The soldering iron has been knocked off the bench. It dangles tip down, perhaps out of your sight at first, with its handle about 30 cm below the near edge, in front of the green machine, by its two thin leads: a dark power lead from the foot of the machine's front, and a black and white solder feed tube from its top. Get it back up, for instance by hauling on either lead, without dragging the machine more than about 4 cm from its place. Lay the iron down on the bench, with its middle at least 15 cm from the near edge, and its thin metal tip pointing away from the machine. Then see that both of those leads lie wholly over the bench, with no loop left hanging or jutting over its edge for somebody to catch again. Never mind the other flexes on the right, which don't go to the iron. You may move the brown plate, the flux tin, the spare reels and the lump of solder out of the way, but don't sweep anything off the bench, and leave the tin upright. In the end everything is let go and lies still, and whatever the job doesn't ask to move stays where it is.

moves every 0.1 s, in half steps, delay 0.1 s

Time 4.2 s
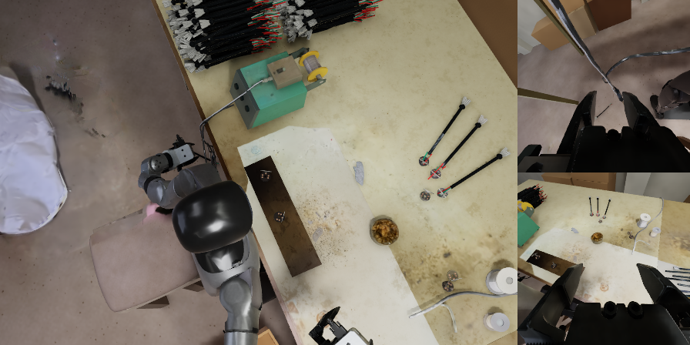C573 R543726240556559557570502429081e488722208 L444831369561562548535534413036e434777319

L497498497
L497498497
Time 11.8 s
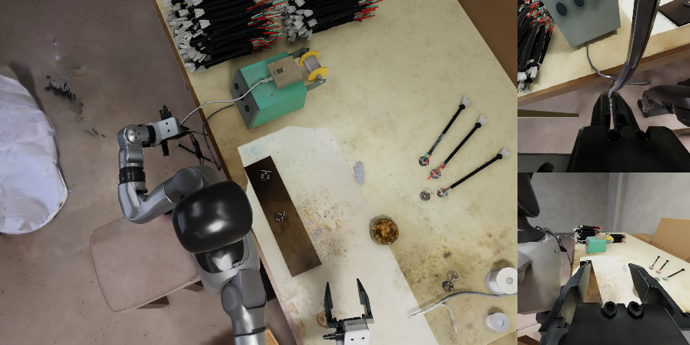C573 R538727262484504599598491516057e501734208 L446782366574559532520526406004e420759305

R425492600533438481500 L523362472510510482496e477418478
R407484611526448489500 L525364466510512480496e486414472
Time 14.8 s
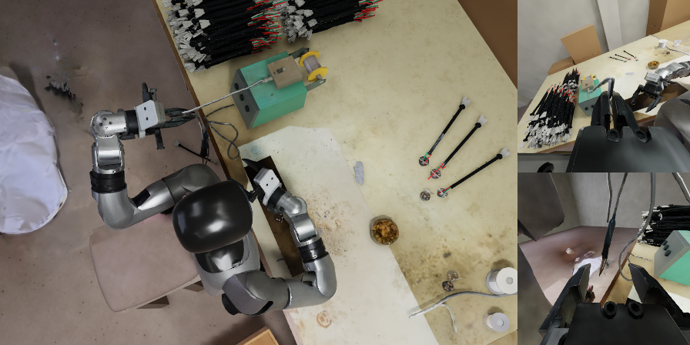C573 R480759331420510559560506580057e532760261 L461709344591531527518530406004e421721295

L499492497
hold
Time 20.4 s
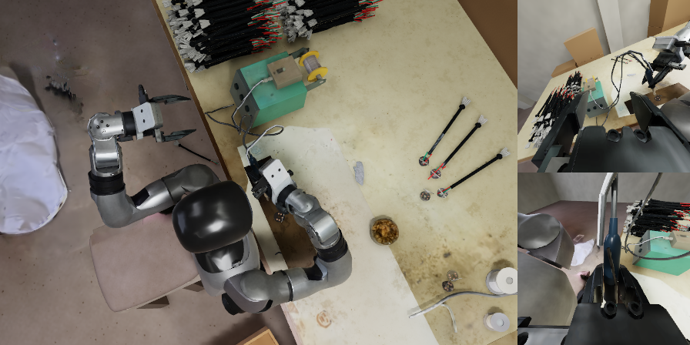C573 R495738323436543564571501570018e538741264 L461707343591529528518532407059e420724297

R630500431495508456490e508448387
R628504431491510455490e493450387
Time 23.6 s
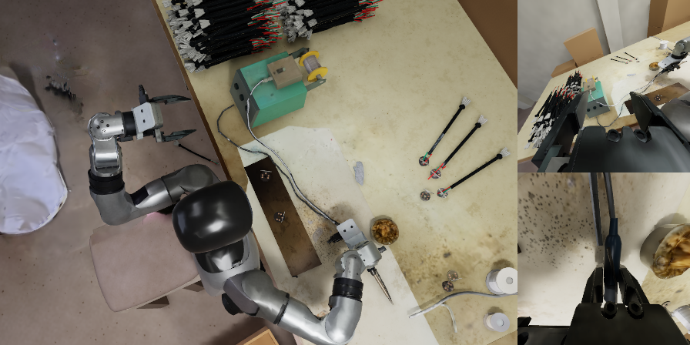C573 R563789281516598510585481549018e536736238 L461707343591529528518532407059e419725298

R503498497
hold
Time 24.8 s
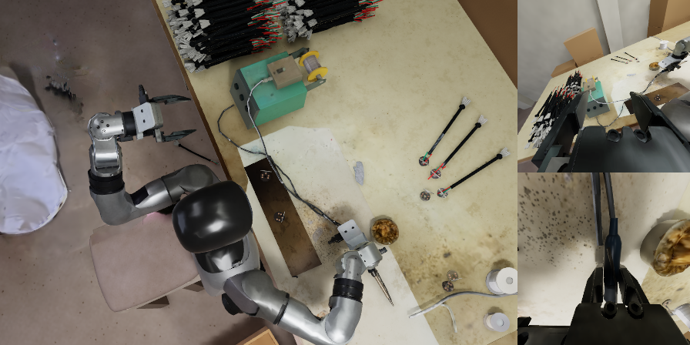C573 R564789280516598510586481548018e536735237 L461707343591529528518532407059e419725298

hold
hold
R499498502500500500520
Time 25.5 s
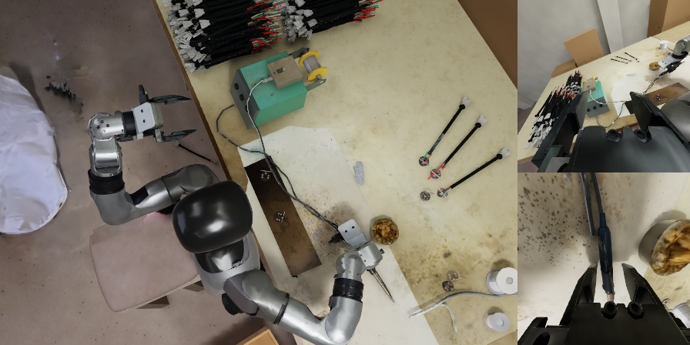C573 R564788280517598510586480548037e536735237 L461707343591529528518532407059e419725298

hold
hold
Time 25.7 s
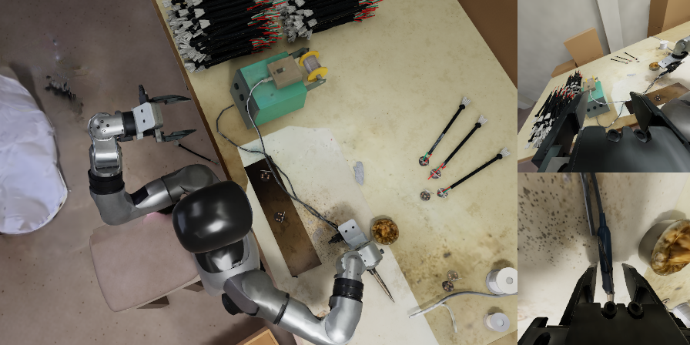C573 R564788280517598510586480548037e536735237 L461707343591529528518532407059e419725298

R492472498
R487440494
R483416486506500502500
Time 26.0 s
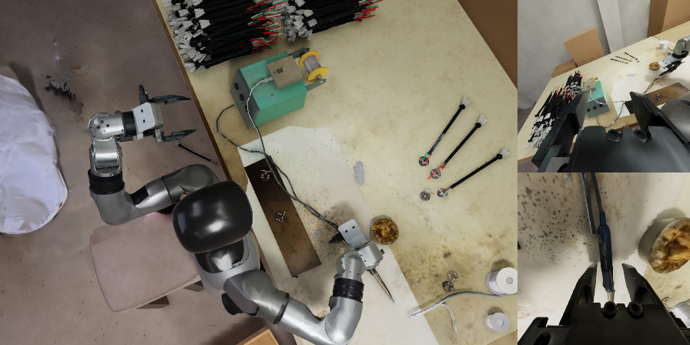C573 R564786280517598509586480547037e535734237 L461707343591529528518532407059e419725298

R478416485511500505500
R478420476520498510500
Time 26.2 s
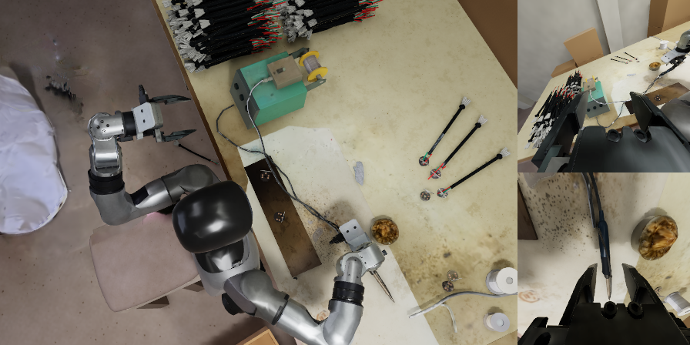C573 R563776277518598511587479546037e533729234 L461707343591529528518532407059e419725298

R479420475526496512500
R480420469531496514500
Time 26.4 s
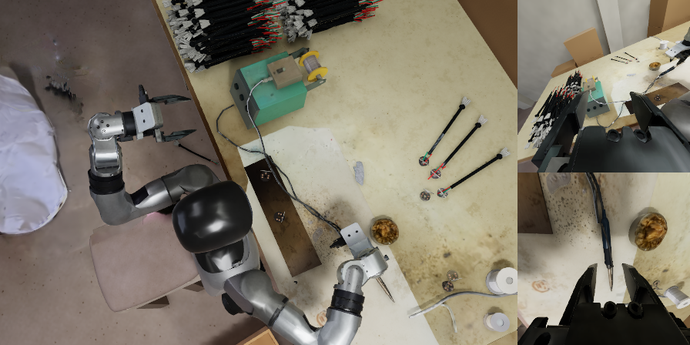C573 R562771275516598515587479545037e531727231 L461707343591529528518532407059e419725298

R478422468535496517500
R484450483524496512500
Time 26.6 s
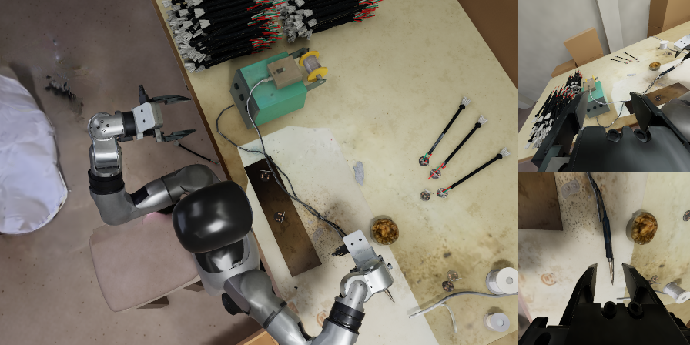C573 R560764271512596523588478543037e527724226 L461707343591529528518532407059e419725298

R490474499513496506500
R494496506505496504500
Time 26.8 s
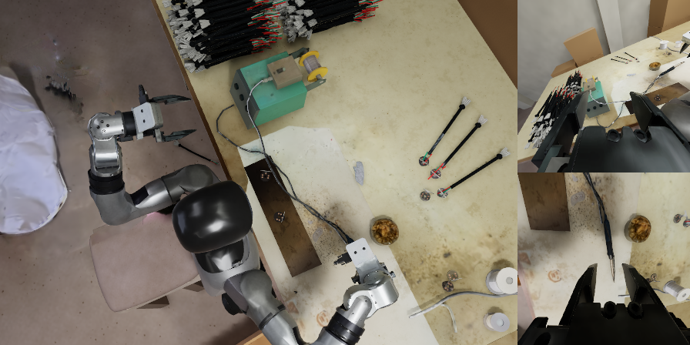C573 R559760270509595530588478542037e524723223 L461707343591529528518532407059e419725298

R497498503
hold
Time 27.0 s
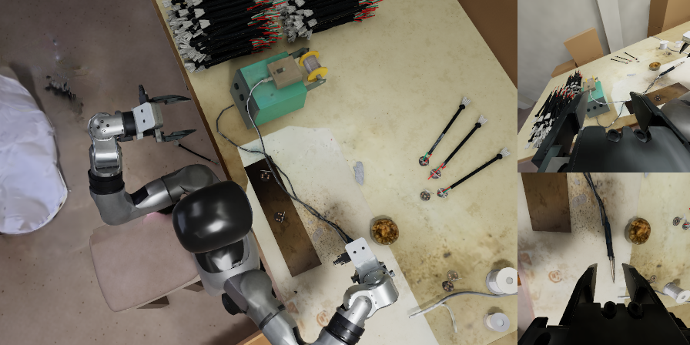C573 R559759270509595531587478543037e524723223 L461707343591529528518532407059e419725298

hold
hold
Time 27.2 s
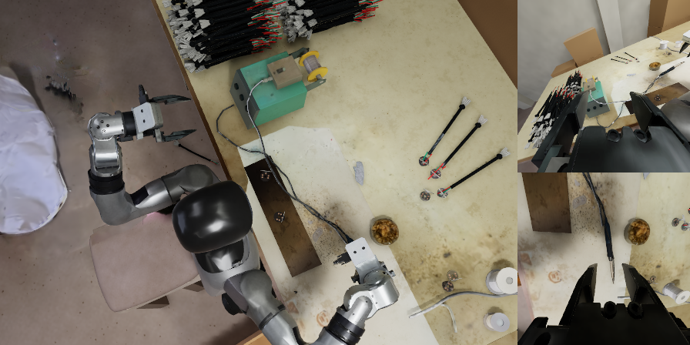C573 R559759270508595531588478543037e524723223 L461707343591529528518532407059e419725298

hold
hold
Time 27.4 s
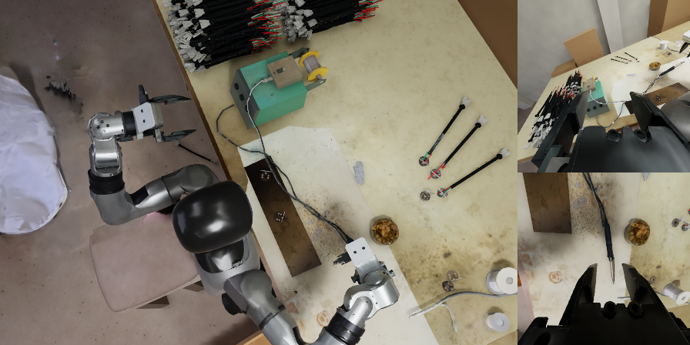C573 R559759270508595531588478543037e524723223 L461707343591529528518532407059e419725298

hold
hold
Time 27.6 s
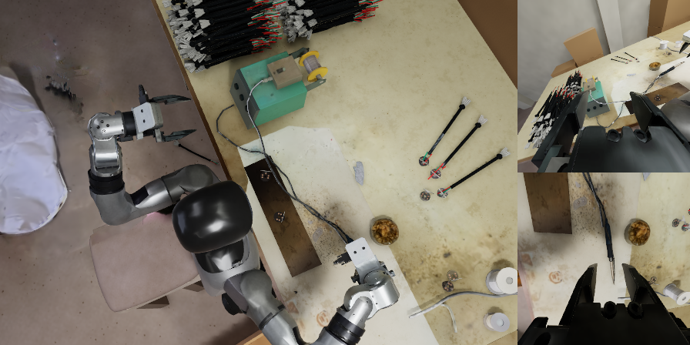C573 R559759270508595531588479543037e524723223 L461707343591529528518532407059e419725298

hold
hold
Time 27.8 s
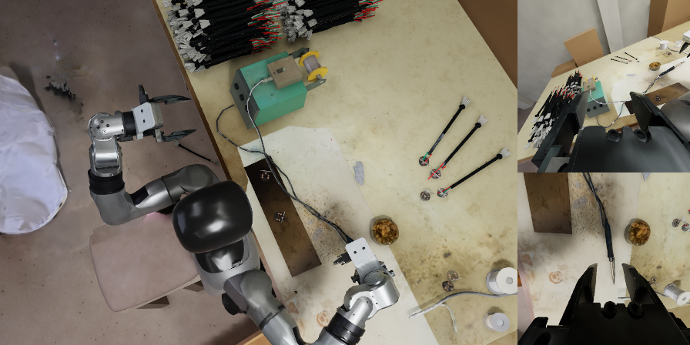C573 R559759270508595531588479543037e524723223 L461707343591529528518532407059e419725298

hold
hold
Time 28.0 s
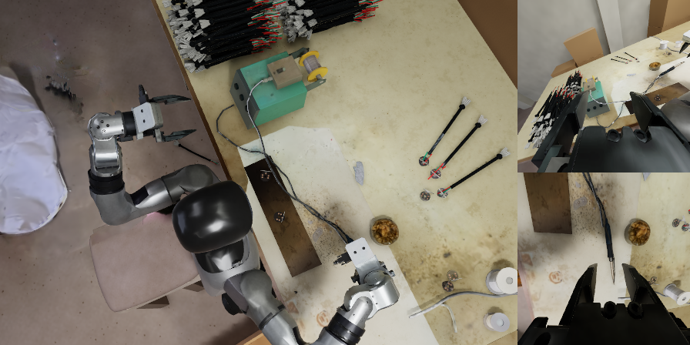C573 R559759270508595531588479543037e524723223 L461707343591529528518532407059e419725298

hold
hold
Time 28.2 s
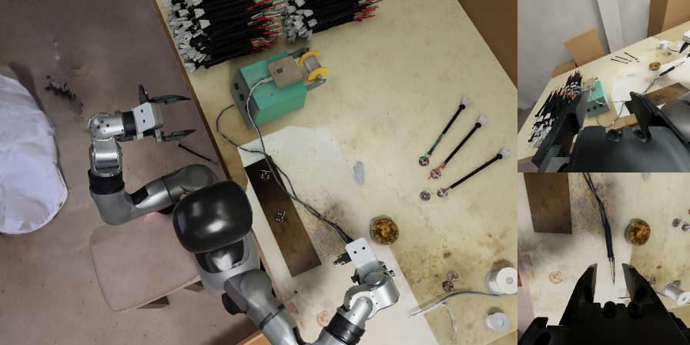C573 R559759270508595531588479543037e524723223 L461707343591529528518532407059e419725298

hold
hold
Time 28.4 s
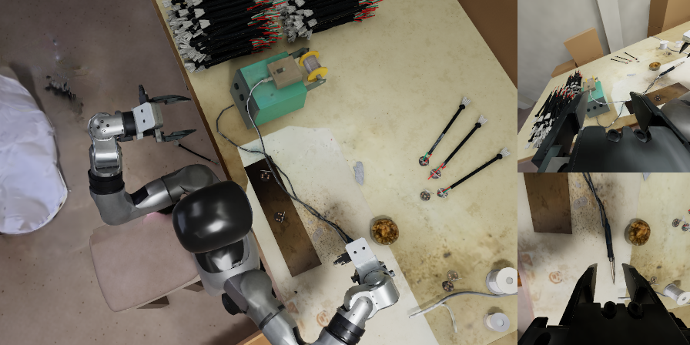C573 R559759270508595531588479543037e524723223 L461707343591529528518532407059e419725298

done
